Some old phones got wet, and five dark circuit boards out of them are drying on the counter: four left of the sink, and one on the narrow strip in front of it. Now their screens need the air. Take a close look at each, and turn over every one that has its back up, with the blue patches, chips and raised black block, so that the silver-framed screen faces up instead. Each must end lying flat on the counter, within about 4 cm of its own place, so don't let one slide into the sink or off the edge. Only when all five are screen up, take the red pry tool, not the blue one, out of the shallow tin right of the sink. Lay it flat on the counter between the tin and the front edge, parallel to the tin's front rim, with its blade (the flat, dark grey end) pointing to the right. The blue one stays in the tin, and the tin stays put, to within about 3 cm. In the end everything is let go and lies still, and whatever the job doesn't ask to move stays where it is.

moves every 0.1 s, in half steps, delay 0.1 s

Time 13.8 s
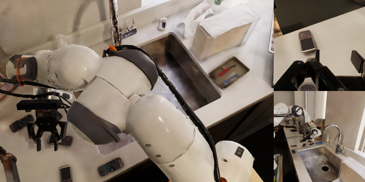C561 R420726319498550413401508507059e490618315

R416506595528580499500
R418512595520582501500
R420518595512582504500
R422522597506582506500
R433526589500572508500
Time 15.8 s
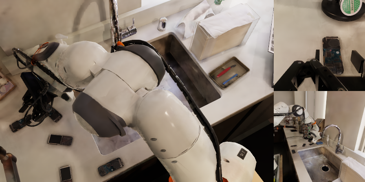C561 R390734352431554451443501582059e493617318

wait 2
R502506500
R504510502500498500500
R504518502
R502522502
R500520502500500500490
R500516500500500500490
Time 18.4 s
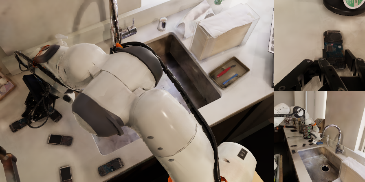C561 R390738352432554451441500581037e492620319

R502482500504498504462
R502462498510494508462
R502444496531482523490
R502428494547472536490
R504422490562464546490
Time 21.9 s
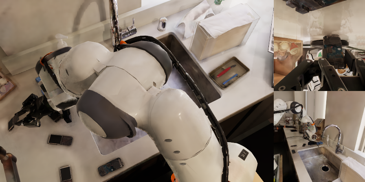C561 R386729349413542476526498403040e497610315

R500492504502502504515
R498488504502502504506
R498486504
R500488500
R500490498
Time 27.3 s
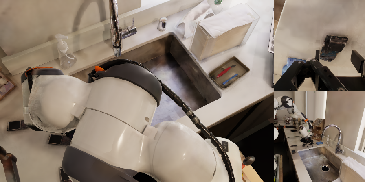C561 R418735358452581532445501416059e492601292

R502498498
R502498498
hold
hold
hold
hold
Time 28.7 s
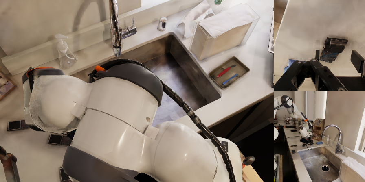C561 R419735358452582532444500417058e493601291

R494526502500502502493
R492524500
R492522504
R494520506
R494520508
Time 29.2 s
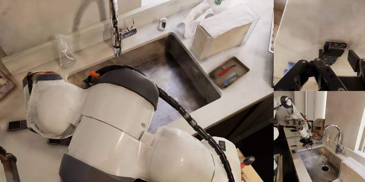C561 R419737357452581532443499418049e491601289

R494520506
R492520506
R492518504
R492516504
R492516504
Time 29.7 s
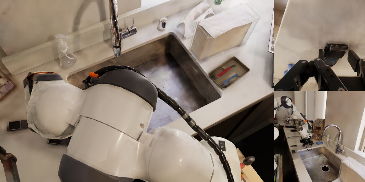C561 R419738357452581532444499417049e491602289

R492514506
R494514506
R494510506e488512492
R494504504
R494504504
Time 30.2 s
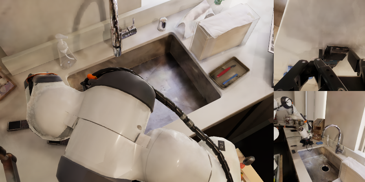C561 R419739358451581532444499417049e490603289

R496504502
R498504502
R500504500
R502504500
R504504500
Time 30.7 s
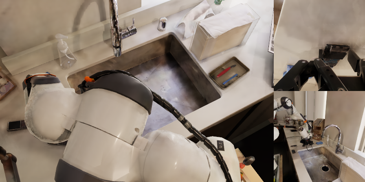C561 R418739358451581533443499418049e489604288

R504504500
R504502500500500498460
R504500498500500498460
R502500498500500498460
R502500492500500498461
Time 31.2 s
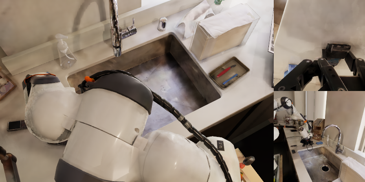C561 R418739359451581533443500418038e489604288

R500480494494506504461
R500460494490512508461
R500442496473534525490
R502426500458554544490
R504416506442572558490e583436535
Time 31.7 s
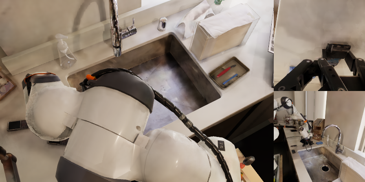C561 R417738359449580532433487427038e491602290

R508412508433582569490e591434532
R508414502425584573490
R508420494421584573490
R506422490419580571490
R504422490419576569490
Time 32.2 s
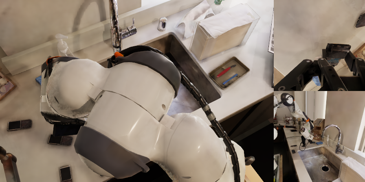C561 R417730362436571528423440479038e500596296

R502422490416570565490
R502422492416566565490
R502426492416562563490
R502428490414558561490
R500434490410554560490
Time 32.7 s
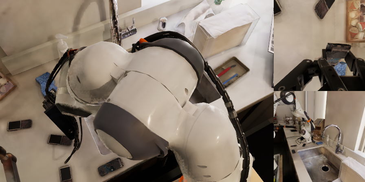C561 R415723362422557525463424554038e508593302

R498436488408552560490
R496444490404548560490
R494452490402546560490
R492468494404542558490
R488484496406538554490
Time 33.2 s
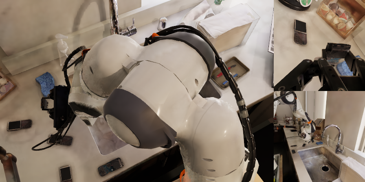C561 R413719361412543522504462592038e512592305

R486506501431526539490
R484522507457516526490
R484530509479508515490
R483532515492504510490
R498522512498504508490
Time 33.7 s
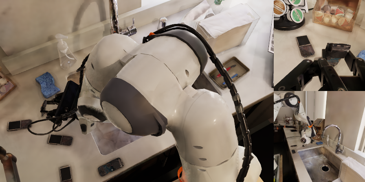C561 R411725359408534520521500598038e510597312

R518514509500504506490
R538522505
R554532500
R558538498
R558542498504502496490
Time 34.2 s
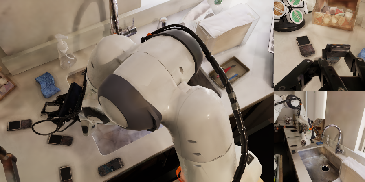C561 R412727359407530520522503598038e509600315

R546536500506502494490
R530522503508500496490
R518506505508500498522
R510492508510500500522
R508488508510500500522
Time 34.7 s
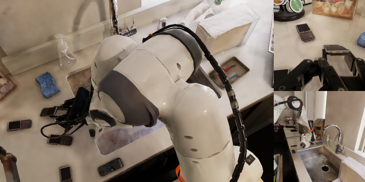C561 R418733358407532520522505597041e509602317

R508484510510500500515
R506482510508502502506
R504482508506502502500
R502482504
R502484500
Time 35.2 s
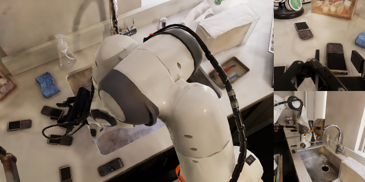C561 R418734359408532520522501598060e509602317

R502488498
R502492496
R502496498
hold
hold
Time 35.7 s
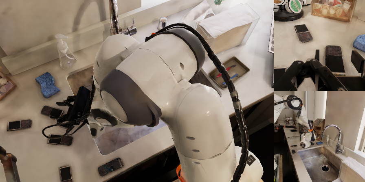C561 R419732359407531521522500597060e510600317

hold
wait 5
R510488492500496498500
R521474483500494494500
R554466456502484488500
R583460431501476480500
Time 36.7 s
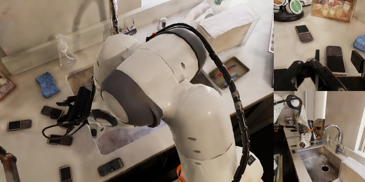C561 R420730358407532520522500598060e511599315

R615466412501470476500
R630468403499468474500
R640474397499466474500
R642480396497464474500
R642486396497462476500
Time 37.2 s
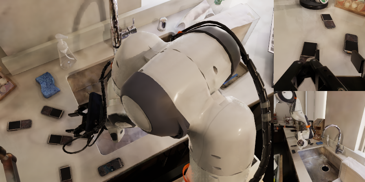C561 R438727342410542503501495600060e521589307

R640490399497462478500
R638496401497464482500
R636500403495464484500
R630506407495464486500
R623508411494464490500
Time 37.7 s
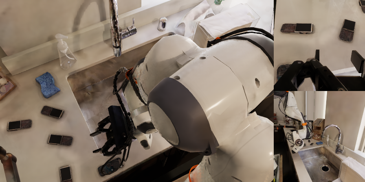C561 R463728322417553480474496597060e532582298

R601510426494470494500
R586516439494476498500
R557518462496482500500
R539520478498488500500
R522516495498492500500
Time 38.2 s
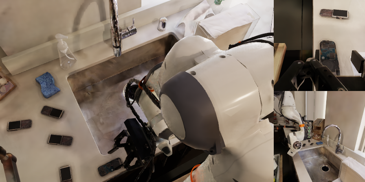C561 R479731308424555465458500591060e536581297

R514512501
R510508508
R508506512
R507504514
R507504514
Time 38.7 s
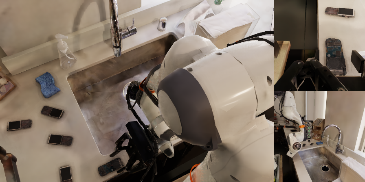C561 R481732306425555463456501590060e535582299

R505504514
R502504510
R500504506
hold
hold
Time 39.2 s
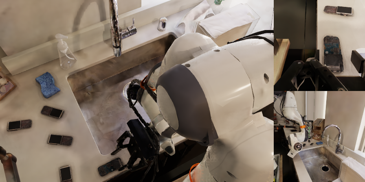C561 R482733308425554462456501590060e535582301

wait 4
R498504498
R498508498500502500500
R498516498
R496522498
R496524500502502500490
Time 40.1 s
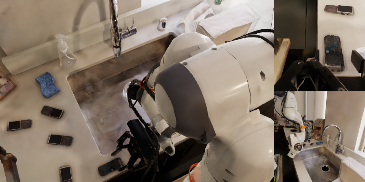C561 R482734308425554462456502590060e534583302

R494522502502502500490
R494520502502502500493
R492516502
R492514502
R492512502
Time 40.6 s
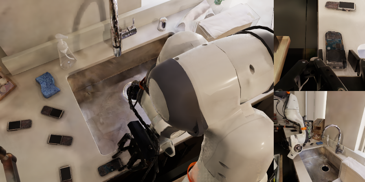C561 R482737307425554462456502590049e533585305

R492512502
R492512502
R492510502
R492508500
R492506500
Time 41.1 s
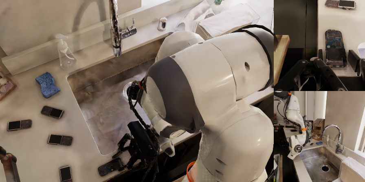C561 R482738308425555462456502590049e532586307

R492506500
R494504498
R494504498
R496502498
hold
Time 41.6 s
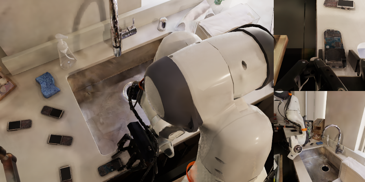C561 R481738308425554463456501590049e531586307

hold
hold
hold
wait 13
R502500500500500500460
R502500500500500500460
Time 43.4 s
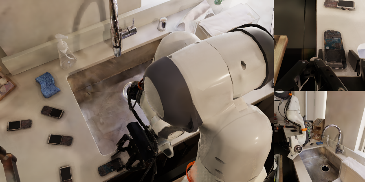C561 R481738308425554463456501590048e531586307

R504500500500500500460
R504500498500500498462
R504486496502498500462
R504472496502498500462
R504450494520478511490
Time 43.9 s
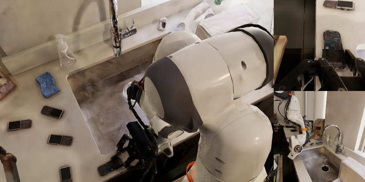C561 R481738308425554463456500590037e531586306

R502430490537460521490
R500424490553440534490
R500426488564430544490
R501436484566424551490
R499446482564420558490
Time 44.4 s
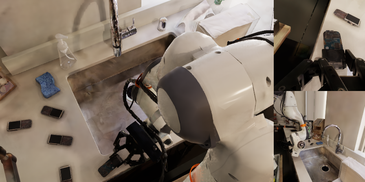C561 R481731308430556456434471569037e536582299

R497452482561420564490
R496456488561420568490
R496456492561422572490
R496458494563424576490
R494460494563428578490
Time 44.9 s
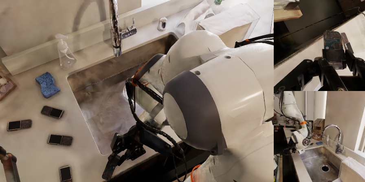C561 R481725307435552445432428511037e537581297

R494460496565430580490
R494462496567434579490
R494462496567438581490
R494462496569442579490
R494460496571444579490
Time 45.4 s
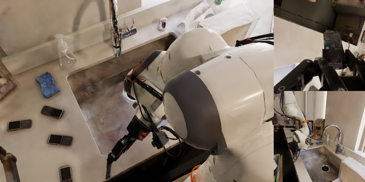C561 R479721307436549441477414453037e538581297

R490462498571446579490
R486460499571448579490
R482466499571450577490
R478472499571452577490
R474486497561458568490
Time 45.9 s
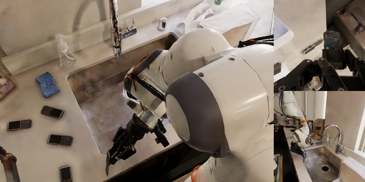C561 R478720308435548441532447421037e538581296

R472498497550462558490
R474516495532474541490
R476534495515484525490
R484544499505492516490
R490550504500494510490
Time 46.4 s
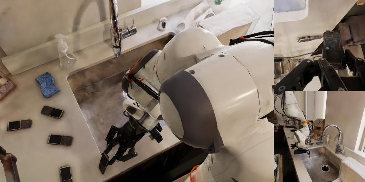C561 R475722308433546442556480419037e535582299

R502544512500496508490
R511536520500496506490
R509522518500498506490e496520542
R509512514500498506490e501514530
R506506508500498506522
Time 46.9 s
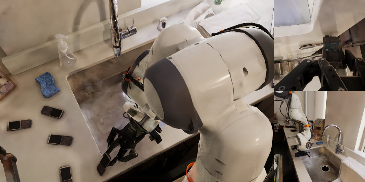C561 R475728309433545441557481420037e531586307

R506504504502496504522
R504502502502496504522
R502500500502496504515
R502500500500496504506
hold
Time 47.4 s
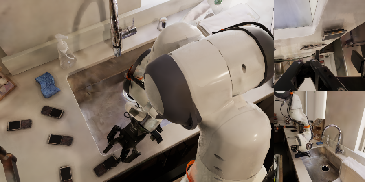C561 R476729310432545442557482420059e531587309

hold
R500494498
R498494498
R498492498
R498492498
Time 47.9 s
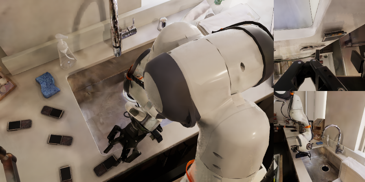C561 R476730310433545441558482420059e531587309

R498494498
R500496500
hold
hold
hold
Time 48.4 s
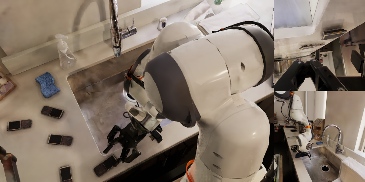C561 R476729310432544441558482421059e531587309

R514490511496504490470
R529482525493510480470
R560476550484522461474
R583470573480532445484
R604470592477542433494
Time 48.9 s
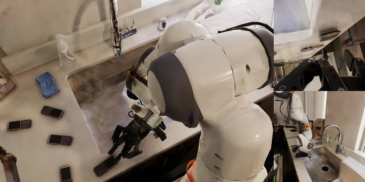C561 R481728313435547440553472420032e533586308

R612472600477550425500
R616476604479556423500
R616478604479562421500
R618482606481566423500
R620484607481570423500
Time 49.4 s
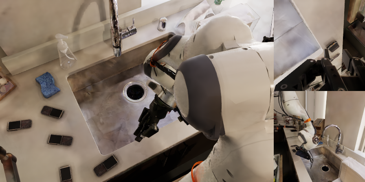C561 R503725331445566449510444418029e543581299

R620486609483576425500
R622488611487578426500
R620490613489582430500
R620492613493584432500
R621492615496588436500
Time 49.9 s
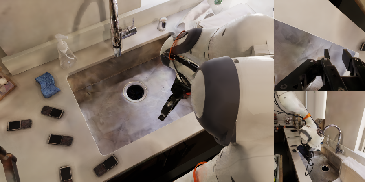C561 R528723350460583462449445434029e549579294

R621494615500590438500
R621496617502592442500
R623500617506592444500
R623504619508594448500
R623510621510596452500
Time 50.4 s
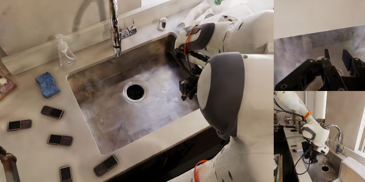C561 R552721369477595478407472475029e551580295

R623514623514596455500
R625516623518596457500
R627520625522596459500
R625522625525598463500
R621528621529594467500
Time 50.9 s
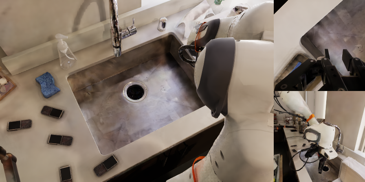C561 R577722388496600495405497532029e551583303

R617534620531592471500
R598540606529578475500
R578546595527566479500
R547546574520546487500
R524542557516530491500
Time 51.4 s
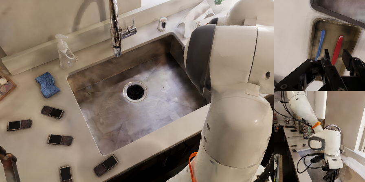C561 R598728403512599508432503573029e549589317

R508526544512518494500
R499512534510512496500
R493502530510510498500
R489496526510508500500
R487496525510506500500
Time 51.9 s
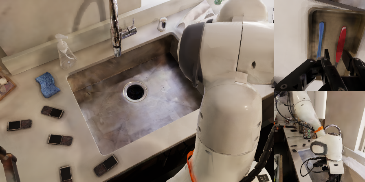C561 R601732407516598509438503578029e547594323

R487496523508506500500
R489498518506504500500
R492500512
R498502506
hold
